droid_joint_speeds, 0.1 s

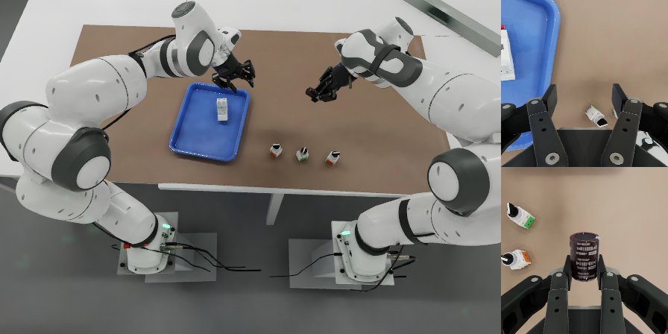R joints 18 -13 -6 -136 35 123 -89, 445 -196 165, -3 52 -85, 99 -9 -9, 30. L joints -35 -8 0 -126 -27 129 -22, 450 60 191, 2 -42 -91, 9 -90 42, 63. Camera -202 12 1022, 39 1 -92, 4 -100 0

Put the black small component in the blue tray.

[0.15, 0.07, 0.01, -0.02, 0.43, 0.12, -0.40, 1.00, -0.07, -0.09, -0.01, -0.05, -0.59, 0.13, 0.33, 0.29]
